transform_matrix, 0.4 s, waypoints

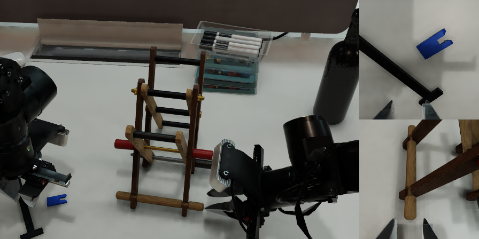R 388 -72 46, 14 81 -57, 99 -8 12, 25. L 359 233 55, -1 8 -100, -20 -98 -8, 26. Camera -28 -56 625, 72 7 -69, 10 -100 0
right matrix: -0.056 0.989 0.135 0.388 0.582 -0.078 0.810 -0.072 0.811 0.124 -0.571 0.046; gripper: 0.025
left matrix: 0.979 -0.204 -0.007 0.359 -0.203 -0.976 0.078 0.233 -0.023 -0.075 -0.997 0.055; gripper: 0.026

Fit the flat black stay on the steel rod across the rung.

right matrix: -0.058 0.989 0.136 0.388 0.583 -0.078 0.809 -0.072 0.811 0.126 -0.572 0.045; gripper: 0.026
left matrix: 0.644 -0.759 -0.101 0.337 -0.740 -0.651 0.168 0.215 -0.194 -0.033 -0.981 0.066
